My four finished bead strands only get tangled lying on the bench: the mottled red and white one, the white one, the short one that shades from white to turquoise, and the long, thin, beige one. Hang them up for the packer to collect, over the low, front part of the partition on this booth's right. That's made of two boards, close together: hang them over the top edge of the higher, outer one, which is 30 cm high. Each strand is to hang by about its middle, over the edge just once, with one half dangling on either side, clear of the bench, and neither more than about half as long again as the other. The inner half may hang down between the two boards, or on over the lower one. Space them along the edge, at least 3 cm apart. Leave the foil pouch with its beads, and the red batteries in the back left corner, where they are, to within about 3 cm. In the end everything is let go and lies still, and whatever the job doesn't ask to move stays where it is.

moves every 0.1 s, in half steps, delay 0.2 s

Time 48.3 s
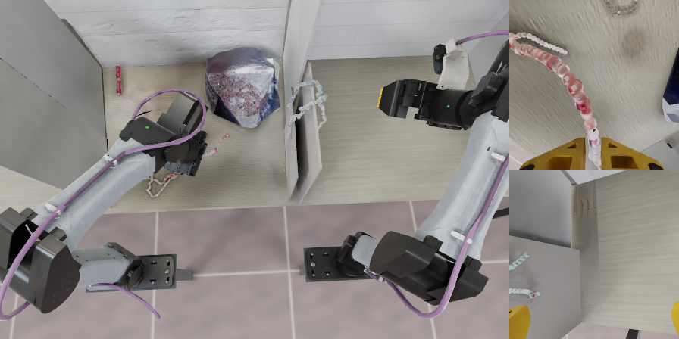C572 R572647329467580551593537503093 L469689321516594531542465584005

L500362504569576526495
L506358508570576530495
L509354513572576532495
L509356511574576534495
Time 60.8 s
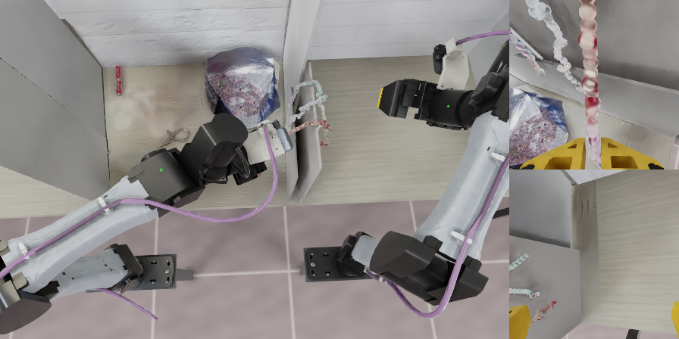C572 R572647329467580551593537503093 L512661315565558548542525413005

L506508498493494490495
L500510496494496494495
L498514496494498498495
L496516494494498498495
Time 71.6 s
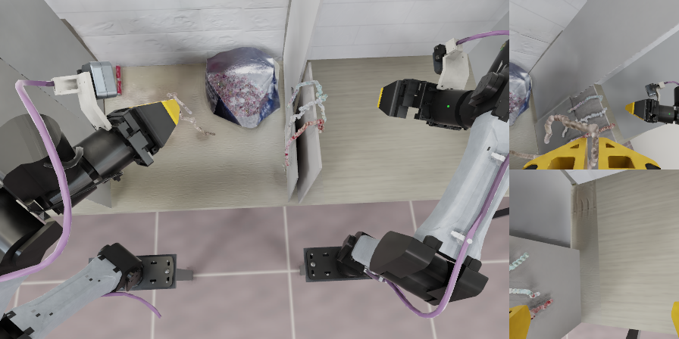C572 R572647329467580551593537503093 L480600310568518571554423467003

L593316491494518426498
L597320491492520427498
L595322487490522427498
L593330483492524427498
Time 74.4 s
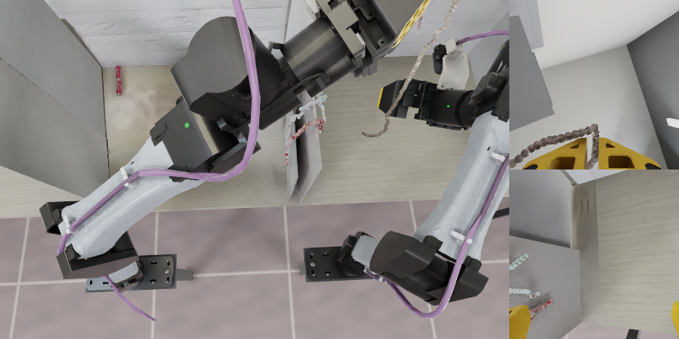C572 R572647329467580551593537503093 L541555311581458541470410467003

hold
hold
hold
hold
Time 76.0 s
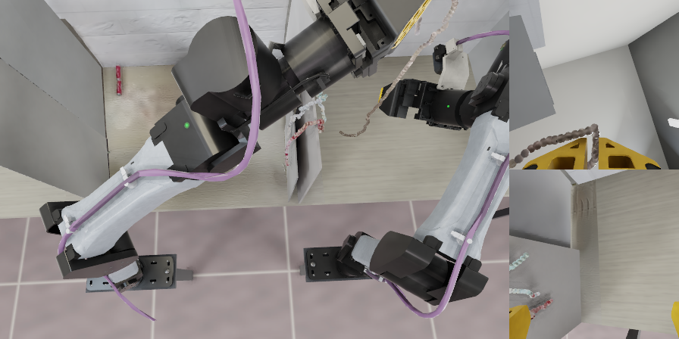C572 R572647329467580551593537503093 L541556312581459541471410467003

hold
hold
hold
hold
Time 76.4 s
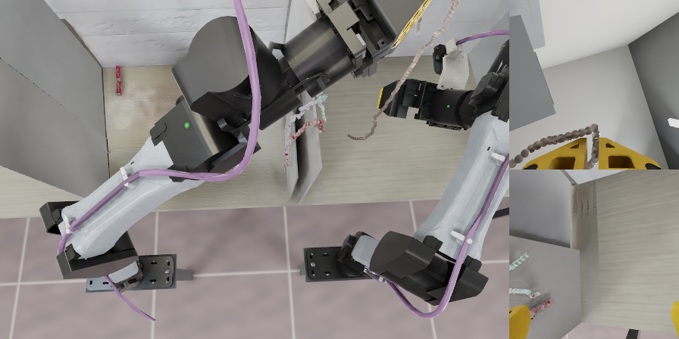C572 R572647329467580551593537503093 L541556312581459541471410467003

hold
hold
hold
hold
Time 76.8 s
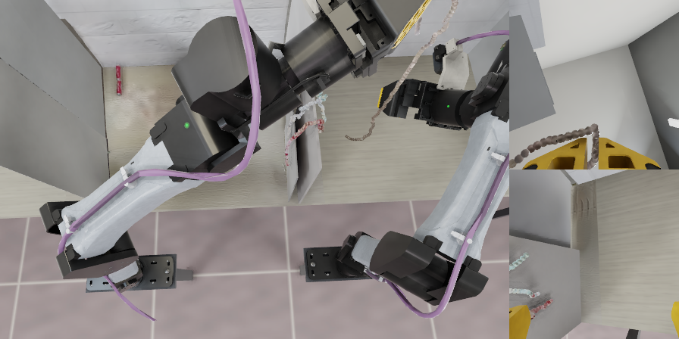C572 R572647329467580551593537503093 L541556312581459541471410467003

hold
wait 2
L498532498491500516498
L496566496480500531498
L494612494469500552498
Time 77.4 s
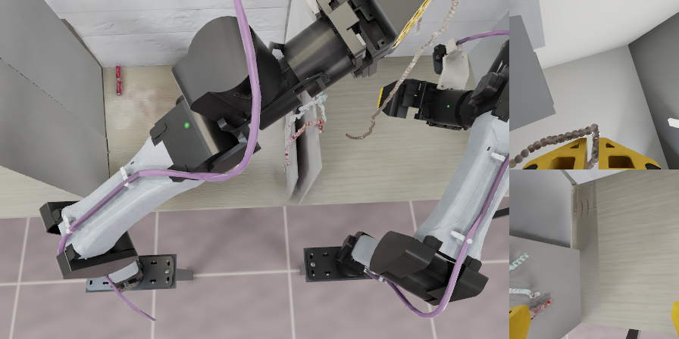C572 R572647329467580551593537503093 L541557312582462542474409468003

L492646494458500566498
L490678497450500571498
L488704503444498575498
L474716505440494571498
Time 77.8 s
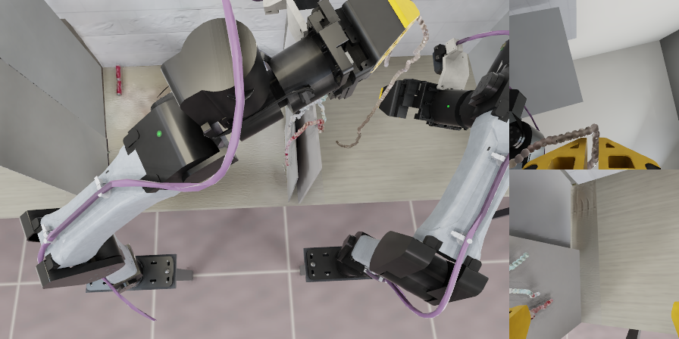C572 R572647329467580551593537503093 L538569309589486544495402480003

L458712506440490565498
L434690502443486553498
L414660503448480541498
L398632502452476531498
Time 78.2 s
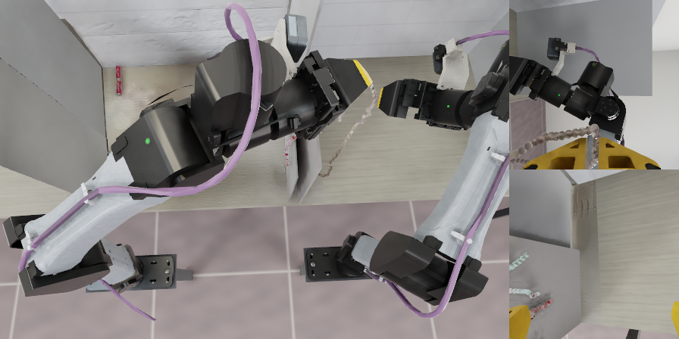C572 R572647329467580551593537503093 L534599308585529543529404507003

L392614500457472524498
L394612500459470518498
L398616500461468514498
L410626503463470512498
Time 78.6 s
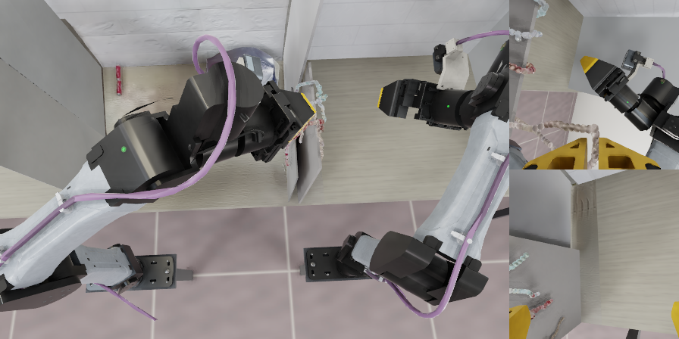C572 R572647329467580551593537503093 L518616307575549544540413529003

L422630506467470512498
L446638507469474510498
L468638508471476508498
L497636512476482505498
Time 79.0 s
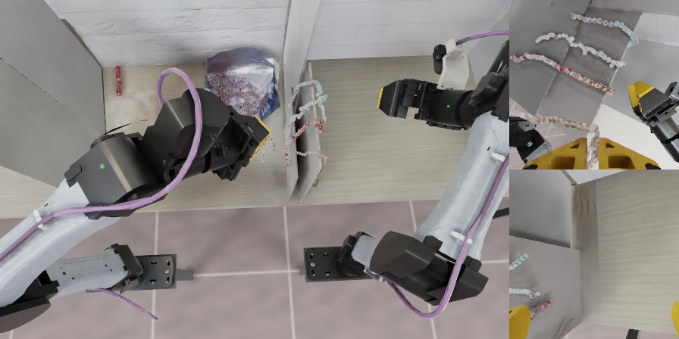C572 R572647329467580551593537503093 L503639306563564543543425550003

L519630515478484503498
L545616516482490501498
L567610518484494501498
L571596516486496501498
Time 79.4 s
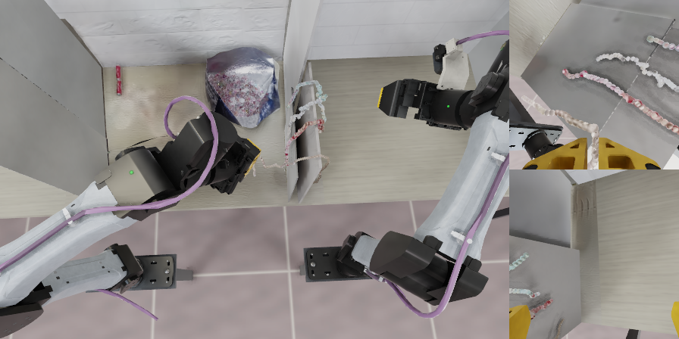C572 R572647329467580551593537503093 L505658306558572539543432560003

L561580511488496501498
L536550508492494500498
L518534507494494498498
L508528506496494500498
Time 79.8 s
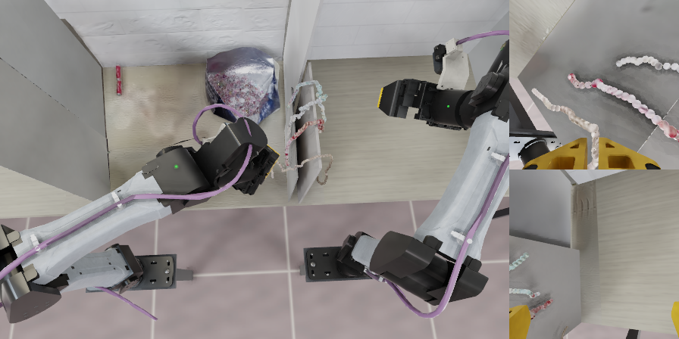C572 R572647329467580551593537503093 L513666307557574536545435562003

L504530504496494502498
L502534504494496504498
L500534504494496504498
L500532502494496506498
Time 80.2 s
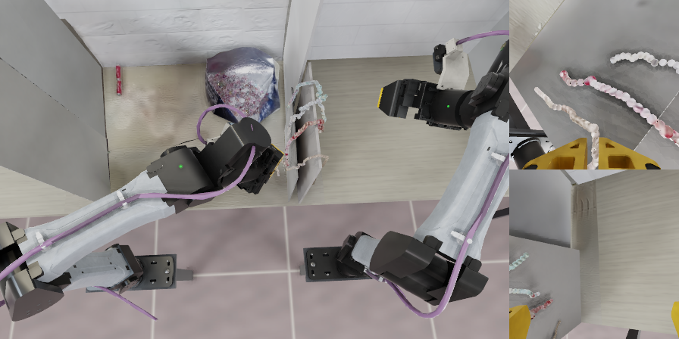C572 R572647329467580551593537503093 L514665308559572536543434562003

L498526502496496504498
L498514502
L498504502
L500496502
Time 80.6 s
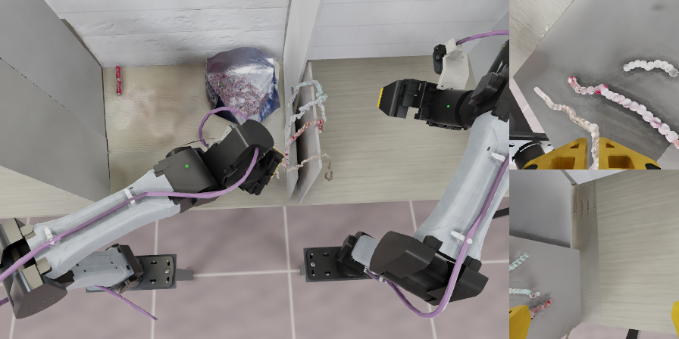C572 R572647329467580551593537503093 L514670308557574535543437565003

L500496502
L500496502
L500496502
L500496502
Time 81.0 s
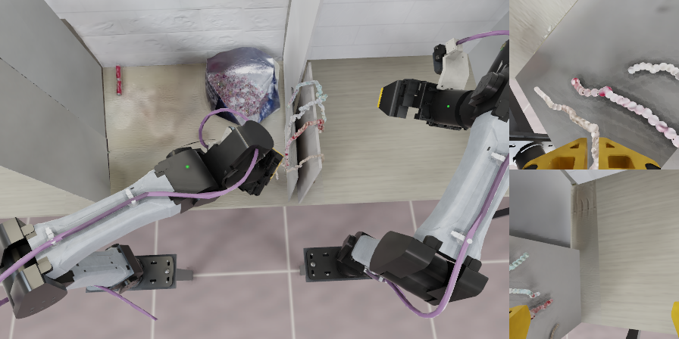C572 R572647329467580551593537503093 L514670308557574535543437565003

L500496502
hold
hold
hold
hold
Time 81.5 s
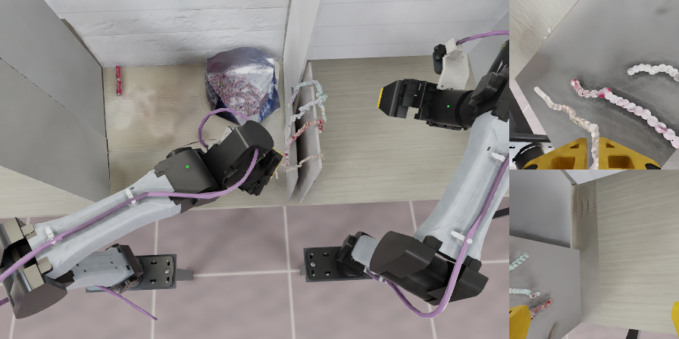C572 R572647329467580551593537503093 L514670308556574536543437565003

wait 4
L500498500500500500524
L500498500500500500524
L500498500500500500517
hold
hold
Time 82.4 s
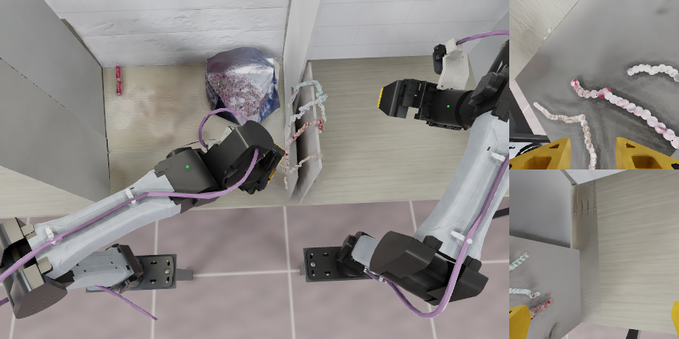C572 R572647329467580551593537503093 L514670308556574536543437565025

hold
hold
hold
hold
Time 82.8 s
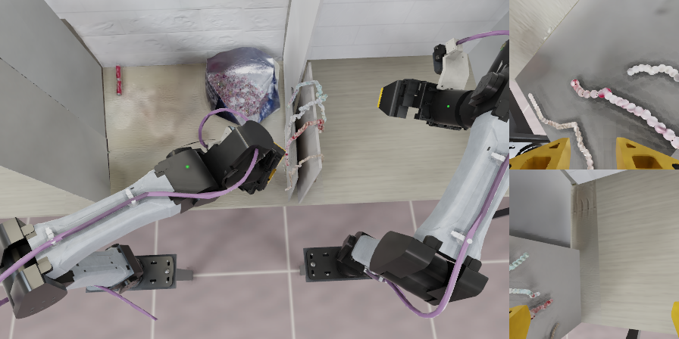C572 R572647329467580551593537503093 L514670308556574536543437565025

hold
hold
hold
hold
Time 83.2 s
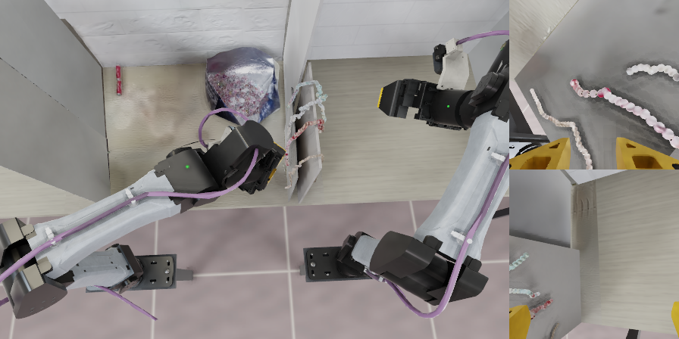C572 R572647329467580551593537503093 L514670308557574536543437565025

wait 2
L471488486502502502500
L442478471
L420462466527516512500
L410456465551532523500
L421470478568542536500
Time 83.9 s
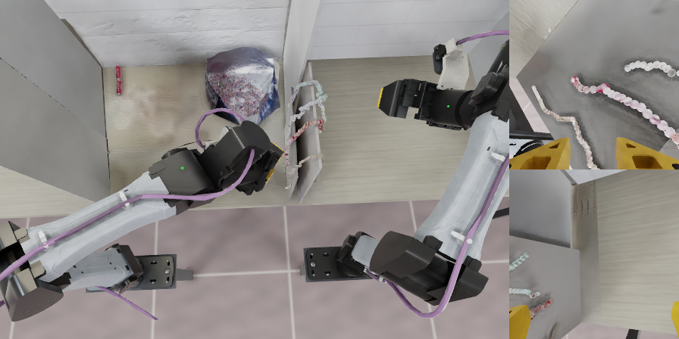C572 R572647329467580551593537503093 L510665306558572538542434562025

L439486489576546546500
L454498497581548551500
L460496504585548551500
L467484510588550547500
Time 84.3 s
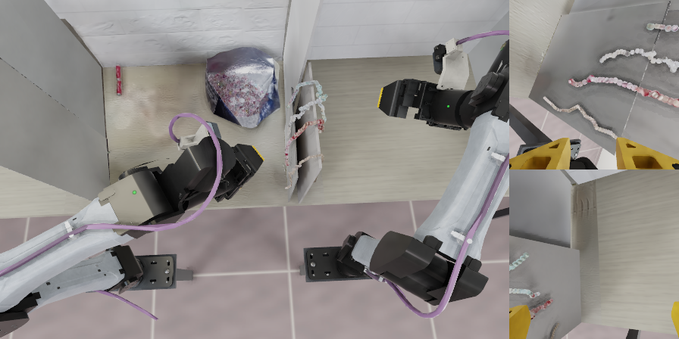C572 R572647329467580551593537503093 L500657303557564551564426522025

L477470515592550541500
L485464517594552539500
L487464515594552539500
L489462515594552539500
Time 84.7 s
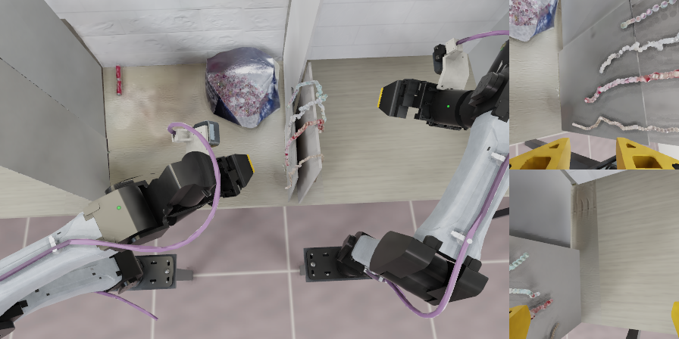C572 R572647329467580551593537503093 L496655304558555560577438482025

L489458515594552537500
L491460514590552533500
L498460508584552531500
L504466500569546524500
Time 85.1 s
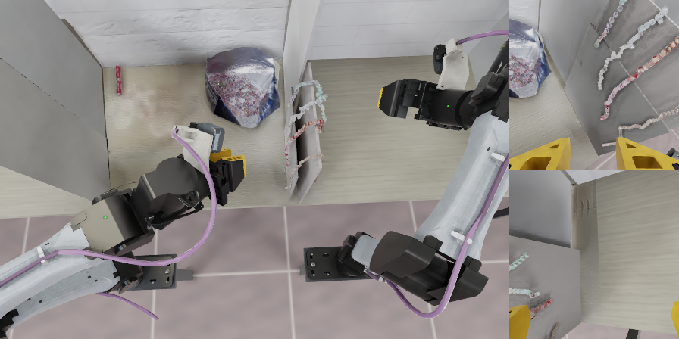C572 R572647329467580551593537503093 L493650307564540566577474442025

L508472494557542519500
L511482489540532510500
L511490489526522505500
L511494487516516501500
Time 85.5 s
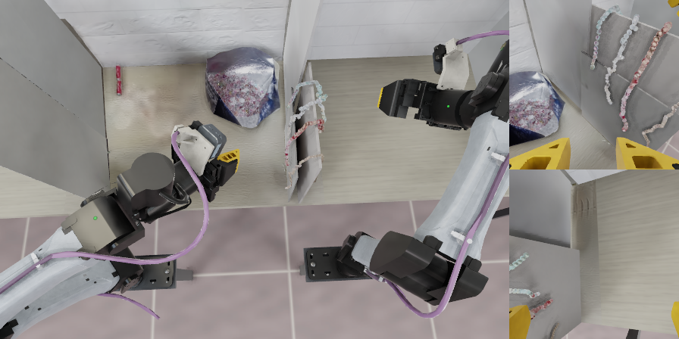C572 R572647329467580551593537503093 L492646308570532564569497427025

L509496488510512499500
L507496490508512496500
L507496490506510496500
L504498492506508496500
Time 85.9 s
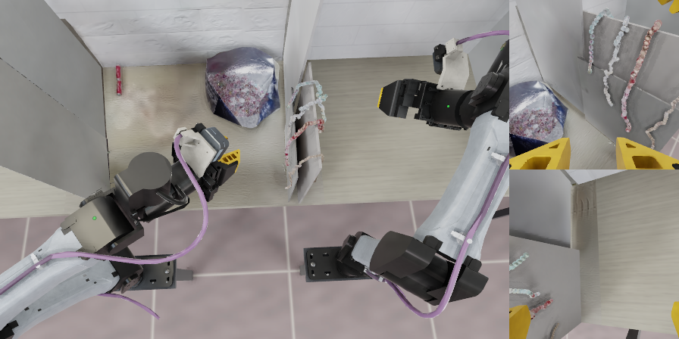C572 R572647329467580551593537503093 L493646307571531563566500425025

L502496496504504496500
hold
hold
hold
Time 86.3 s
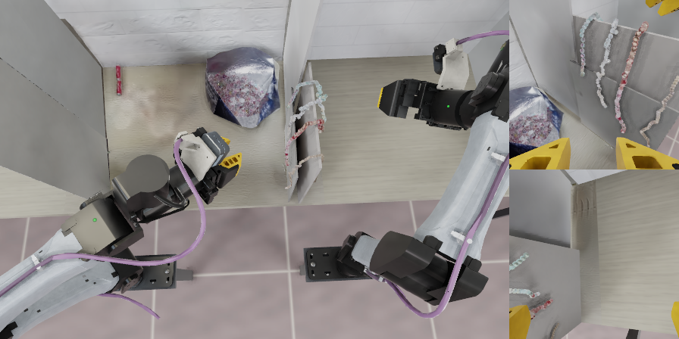C572 R572647329467580551593537503093 L494646306574528561564501423025

hold
L498504500
hold
hold
